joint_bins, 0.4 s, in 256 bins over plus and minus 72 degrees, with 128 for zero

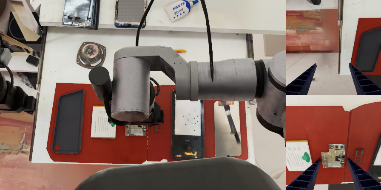R joints -75 -28 74 -95 -71 84 1, 289 -8 17, -1 0 -100, -13 -99 0, 65. L joints -68 77 -71 -106 86 74 50, 339 282 77, 0 0 -100, -14 -99 0, 78. Camera 140 -8 833, 26 -3 -96, -11 -99 0

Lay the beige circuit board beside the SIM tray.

122 125 122 121 120 136 132 222 128 128 128 128 128 128 128 194
